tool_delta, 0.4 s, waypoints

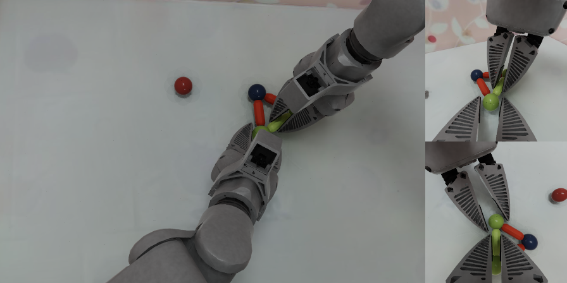R 198 765 233, -25 95 -17, -57 -1 82, 16. L 162 773 206, 32 69 64, 89 1 -46, 43. Camera 799, 9 97 24, 100 -9 0

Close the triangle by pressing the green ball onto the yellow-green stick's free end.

R500499504500500500484 L500501499500500500501
